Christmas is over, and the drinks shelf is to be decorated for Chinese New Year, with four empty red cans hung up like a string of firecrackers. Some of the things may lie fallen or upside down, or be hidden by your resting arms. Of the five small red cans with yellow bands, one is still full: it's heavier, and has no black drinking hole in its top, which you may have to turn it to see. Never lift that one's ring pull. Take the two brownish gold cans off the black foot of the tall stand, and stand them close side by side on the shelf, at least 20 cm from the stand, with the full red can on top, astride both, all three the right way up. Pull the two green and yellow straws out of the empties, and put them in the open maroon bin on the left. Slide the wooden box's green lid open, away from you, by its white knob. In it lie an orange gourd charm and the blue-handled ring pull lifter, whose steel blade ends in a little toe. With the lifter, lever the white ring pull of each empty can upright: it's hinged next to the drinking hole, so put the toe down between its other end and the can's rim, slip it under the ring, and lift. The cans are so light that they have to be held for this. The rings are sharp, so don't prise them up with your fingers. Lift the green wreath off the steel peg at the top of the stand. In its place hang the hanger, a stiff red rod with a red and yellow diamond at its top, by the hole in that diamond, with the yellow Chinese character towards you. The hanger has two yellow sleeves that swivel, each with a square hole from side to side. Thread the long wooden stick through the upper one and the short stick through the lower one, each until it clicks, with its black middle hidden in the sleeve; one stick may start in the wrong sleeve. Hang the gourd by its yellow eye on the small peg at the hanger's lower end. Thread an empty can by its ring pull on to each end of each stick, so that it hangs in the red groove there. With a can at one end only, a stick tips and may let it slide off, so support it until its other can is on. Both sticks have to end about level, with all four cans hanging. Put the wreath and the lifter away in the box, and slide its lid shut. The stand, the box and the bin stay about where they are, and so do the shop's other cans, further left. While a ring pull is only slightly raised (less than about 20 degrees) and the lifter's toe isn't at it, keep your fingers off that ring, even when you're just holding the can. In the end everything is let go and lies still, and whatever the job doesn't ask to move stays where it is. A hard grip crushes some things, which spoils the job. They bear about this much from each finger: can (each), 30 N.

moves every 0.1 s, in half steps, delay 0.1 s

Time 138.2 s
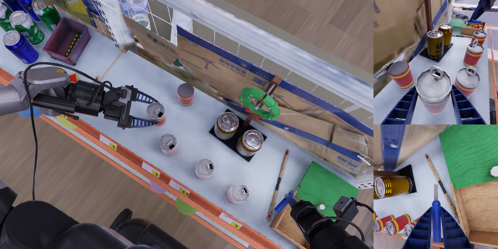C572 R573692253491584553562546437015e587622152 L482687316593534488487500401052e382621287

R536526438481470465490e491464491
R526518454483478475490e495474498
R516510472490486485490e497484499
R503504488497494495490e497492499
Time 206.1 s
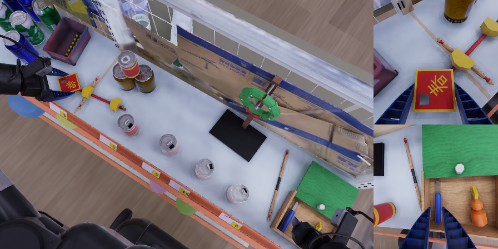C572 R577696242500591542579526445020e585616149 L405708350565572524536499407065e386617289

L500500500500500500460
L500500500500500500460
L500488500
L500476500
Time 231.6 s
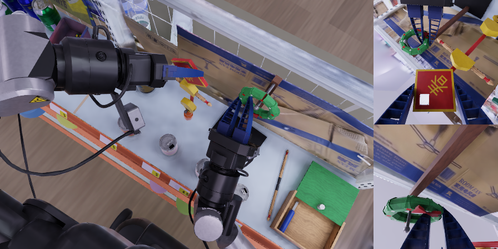C572 R534638310529458586437559551018e554686199 L505620316584549522446571546065e385600281

R495496494500500500492
R489492487
R485492483
R488494484
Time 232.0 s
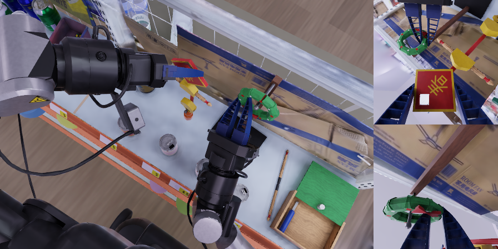C572 R533636309529457586438559551018e554686199 L505620316584549522446571546065e385600281

R489496486
R489496487
R491498491
R493496490
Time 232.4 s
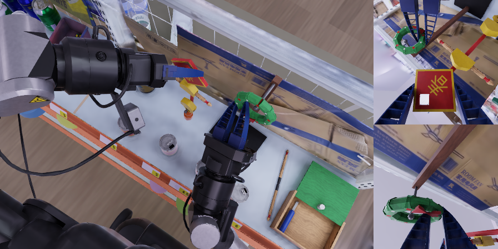C572 R531635306529457586437559551018e553687198 L505620316584549522446571546065e385600281

R493498490
R491498491
R492498493
R494498492e504496505
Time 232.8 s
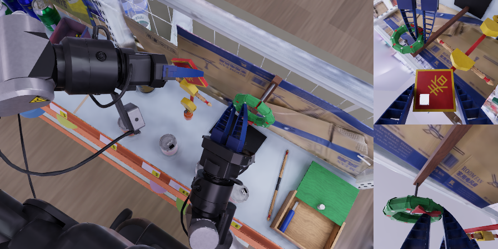C572 R530634305529457586437559551018e553687198 L505620316584549522446571546065e385600281

R495498494e506496504
R493496495
R495496494
R495498494
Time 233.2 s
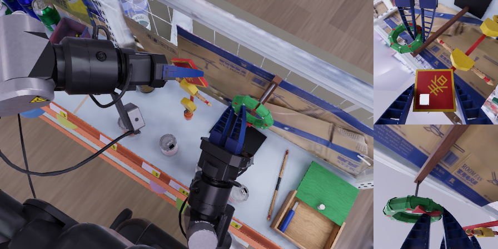C572 R529633304529458586437559551018e553687198 L505620316584549522446571546065e385600281

R495498494
R495498494
R495498494
R495500494
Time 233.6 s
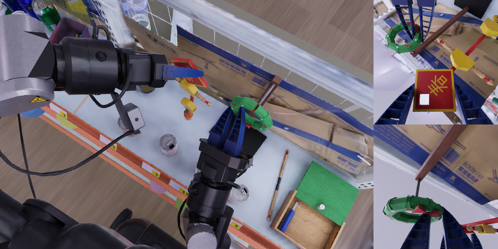C572 R528632303529457586437559551018e553687198 L505620316584549522446571546065e385600281

R495500494
R495500494
R495500494
R496500497
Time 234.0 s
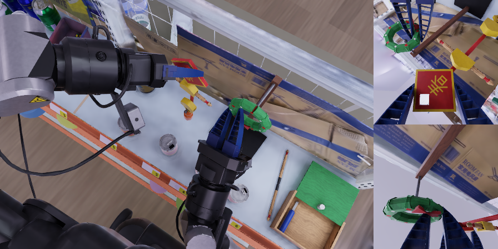C572 R527632302529458586437559551018e552687198 L505620316584549522446571546065e385600281

Re504496505
Re506496504
hold
hold
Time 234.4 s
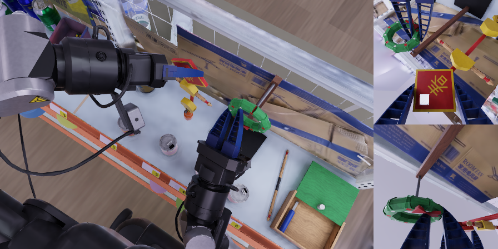C572 R527632302530458586437559551018e553686198 L505620316584549522446571546065e385600281

hold
R496498497501498497490e506496499
R488494497504492494490e522488500
R476484496508484489490e544474503
R466478494510476484490e564458504
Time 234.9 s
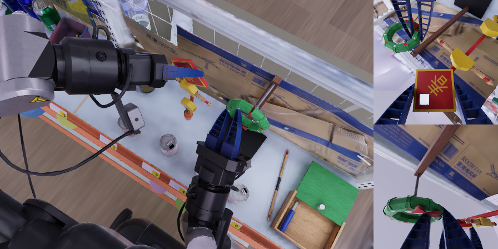C572 R525631301523455586436560548018e558683198 L505620316584549522446571546065e385600281

R458478491510468480490e580442501
R456482488507464474490e589426497
R459492484504462471490e594408492
R469502482499462470490e591392487
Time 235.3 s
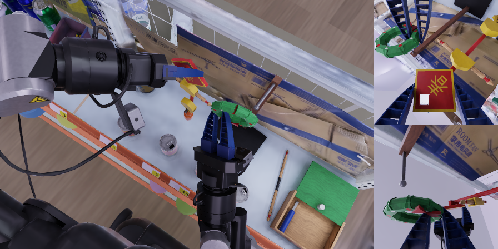C572 R516629299493449586434567534018e574669197 L505620316584549522446571546065e385600281

R483512484493464468490e584380477
R503516483488470470490e573372467
R523520484482476471490e559368456
R540520483478484473490e543368446
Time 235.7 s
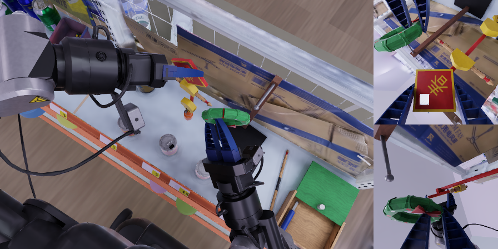C572 R515633295464462585442581512018e588646190 L505620316584549522446571546065e385600281

R557516485475492476490e528376440
R565510484476498483490e513390436
R573502485480504485490e502406435
R571498486481508489490e494422438
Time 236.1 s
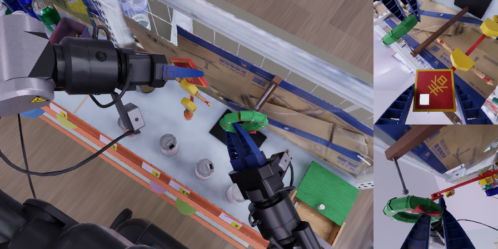C572 R528636292458483589452588494018e592625179 L505620316584549522446571546065e385600281

R564492485486508494490e490440447
R549492487489508496490e489458459
R530494492495506498490e492476475
R510494497e498490492
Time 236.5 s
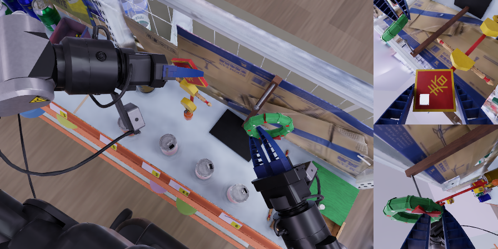C572 R538636290462492592454588489018e591615170 L505620316584549522446571546065e385600281

R502496499
R502494499
R502496499
R500496500
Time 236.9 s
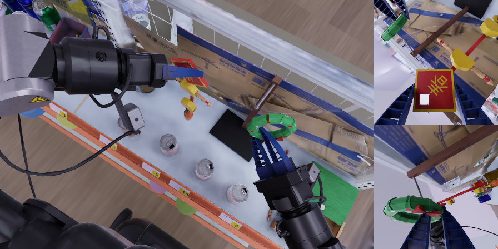C572 R538636290462492592454588489018e591614169 L505620316584549522446571546065e385600281

R501496502
hold
hold
hold
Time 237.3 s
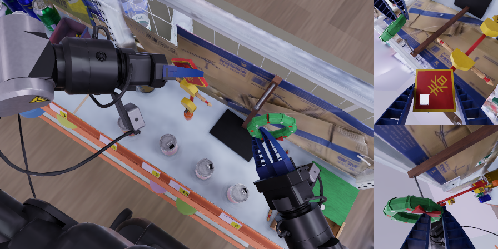C572 R538635290462492592454588489018e591614169 L505620316584549522446571546065e385600281

hold
R504504500497500499490e499498498
R515520504491502500490e497496495
R534540506480508501490e497492490
R552560506470512503490e494488483
R566574499462514505490e491484478
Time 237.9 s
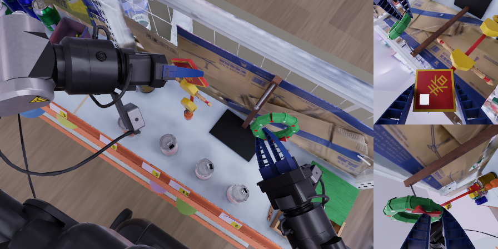C572 R543643291466503594452585480018e590612167 L505620316584549522446571546065e385600281

R581586492455518508490e490482474
R592590480451524513490e488480470
R598592464446528517490e486478467
R598590446446530522490e484480463
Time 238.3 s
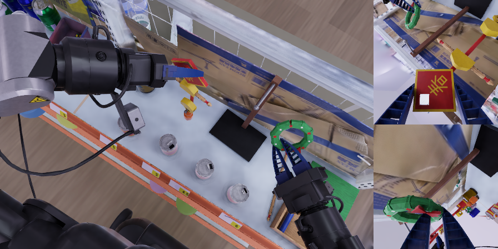C572 R561662287478535591439568460018e588609162 L505620316584549522446571546065e385600281

R595582430448532525490e482480462
R588578415447534528490e481482460
R576566405449536532490e479484461
R560552400452536534490e479486461
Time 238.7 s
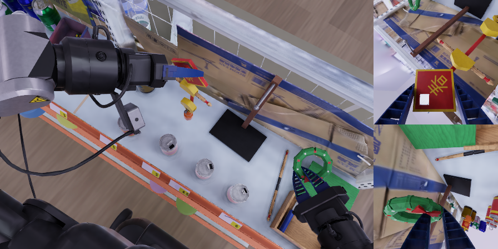C572 R577679270487564576417535456018e584605155 L505620316584549522446571546065e385600281

R545542396457534534490e477488462
R532530400461532534490e478490464
R518518404466532534490e480494468
R508508416471528532490e481496469
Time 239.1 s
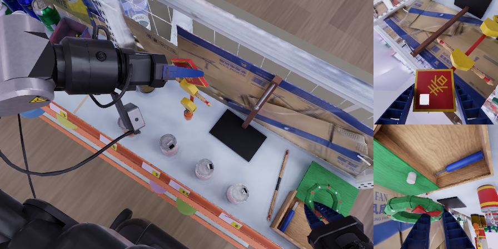C572 R583686249484580557404500472018e580603148 L505620316584549522446571546065e385600281

R498502428476522527490e483496475
R497498444480518523490e486498480
R495496458486514518490e490498485
R498496477494508510490e493500490
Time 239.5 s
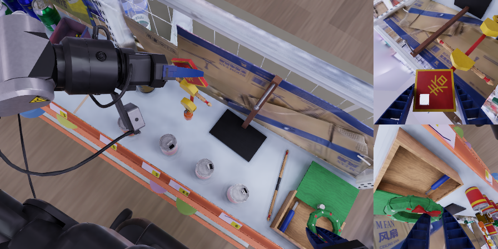C572 R582686237476585548403480487018e578603144 L505620316584549522446571546065e385600281

R499500489e496500495
hold
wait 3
R501512497
R499524498
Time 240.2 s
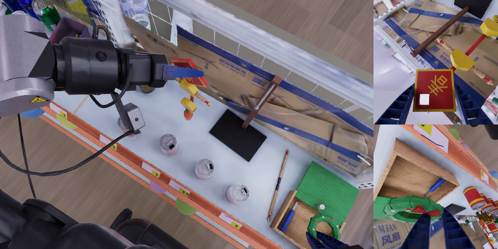C572 R582687236476585547403479488018e577603143 L505620316584549522446571546065e385600281

R495532498497500499490
R494528496
R492528497
R495530498
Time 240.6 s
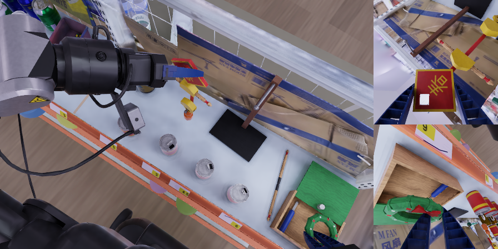C572 R582692236477585547403480489018e578603144 L505620316584549522446571546065e385600281

R495532498
R497532499
R497534499
R497534499
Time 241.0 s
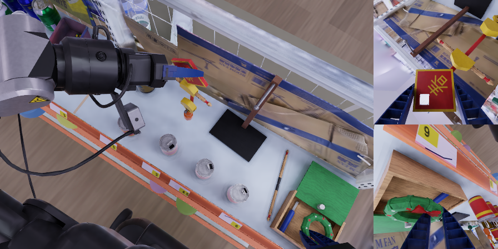C572 R582698236477585547403480488018e580604146 L505620316584549522446571546065e385600281

R496524497
R498516496
R499512498
R497512499
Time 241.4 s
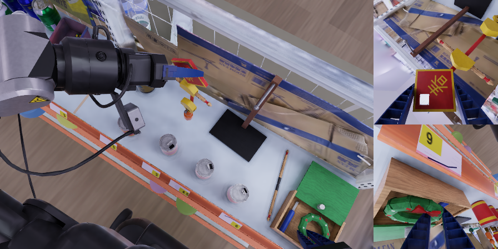C572 R582702236476585547403480488018e581605148 L505620316584549522446571546065e385600281

R498512501
R498508501500498500514
R499504498500498500507
hold
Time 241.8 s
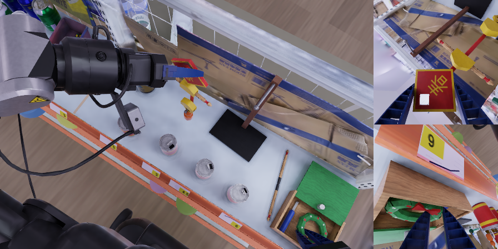C572 R582703236476585547403480487027e581605149 L505620316584549522446571546065e385600281

hold
hold
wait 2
R500490496
R502478495
